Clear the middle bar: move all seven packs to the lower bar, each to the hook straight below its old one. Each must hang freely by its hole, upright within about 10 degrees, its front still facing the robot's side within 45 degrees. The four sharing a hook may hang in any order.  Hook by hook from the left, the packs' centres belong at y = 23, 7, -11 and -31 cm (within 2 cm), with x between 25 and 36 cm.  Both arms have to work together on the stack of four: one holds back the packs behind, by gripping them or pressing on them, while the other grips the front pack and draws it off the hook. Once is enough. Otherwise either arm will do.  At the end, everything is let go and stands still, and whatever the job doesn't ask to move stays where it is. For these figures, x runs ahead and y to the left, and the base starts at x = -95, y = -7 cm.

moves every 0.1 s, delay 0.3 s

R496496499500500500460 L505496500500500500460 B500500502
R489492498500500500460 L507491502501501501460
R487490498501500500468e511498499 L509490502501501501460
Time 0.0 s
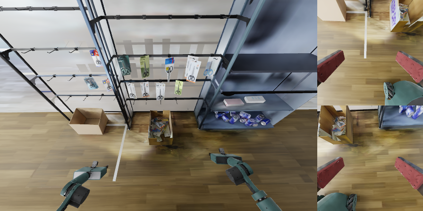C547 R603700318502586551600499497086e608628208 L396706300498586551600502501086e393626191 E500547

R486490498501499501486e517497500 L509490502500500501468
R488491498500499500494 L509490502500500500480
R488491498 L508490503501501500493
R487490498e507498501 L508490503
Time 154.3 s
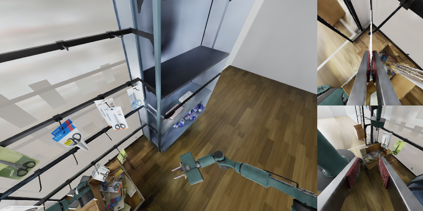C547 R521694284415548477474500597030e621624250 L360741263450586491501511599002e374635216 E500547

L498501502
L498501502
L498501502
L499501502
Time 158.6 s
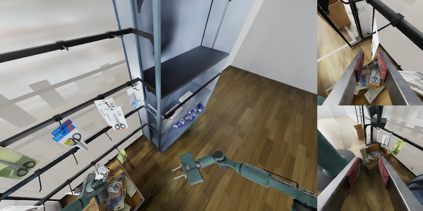C547 R521694284415548477474500597030e621624250 L366736266432573491486500599021e392638219 E500547

L492493498500501502500e495500496
L485485495500502505500e489499489
L480478492500503506500e483498483
L476472490501503506500e477496477
L474465487501504507500e472493473
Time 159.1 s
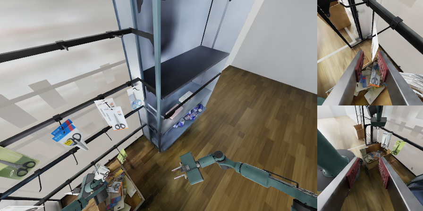C547 R521694284415548477474500597030e621623250 L364734266431572491487500599021e391638217 E500547

L474459484501505508500e469490471
L476455481500505508500e468487470
L479452479500506507500e467484471
L483451478500506506500e467481471
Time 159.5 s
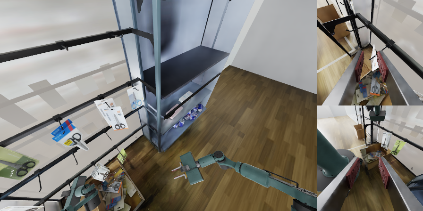C547 R521694284415548477474500597030e621624250 L354720262424565496492497600021e381636208 E500547

L486451477499505505500e468480474
L490452478499504503500e470479478
L492454479499504502500e472478481
L493459479498503502500e475479484
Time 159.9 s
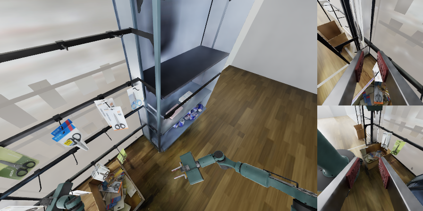C547 R521694284415548477474500597030e621623250 L346699253418557503501496600021e367629196 E500547

L495465482498502501500e479481488
L496471486498502500500e483484491
L497479489e488488494
L498488493e493493497
